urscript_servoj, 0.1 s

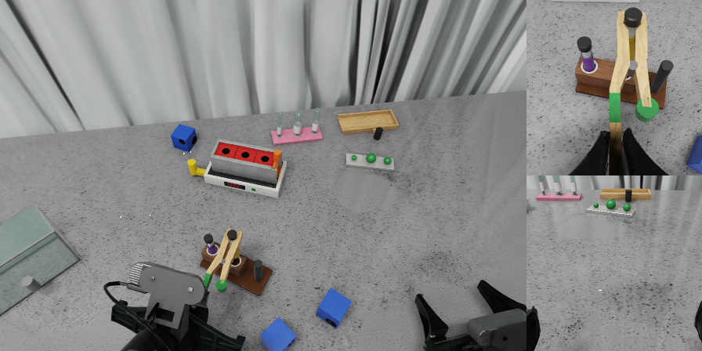R joints 2 -1 3 0 18 -3, 179 -283 55, 97 6 -25, 7 -100 3, 100. L joints -65 57 -43 36 49 -59, 203 116 123, 69 -30 -66, -39 -92 1, 8. Camera 8 50 657, 60 -8 -80, -14 -99 0
servoj([0.0363, -0.0186, 0.0488, -0.0036, 0.3183, -0.0450]) # right
rq_move(0) # right
servoj([-1.1283, 0.9905, -0.7536, 0.6316, 0.8498, -1.0270]) # left
rq_move(236) # left

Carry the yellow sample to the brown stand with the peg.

servoj([-1.1292, 0.9958, -0.7575, 0.6302, 0.8619, -1.0288]) # left
rq_move(255) # left
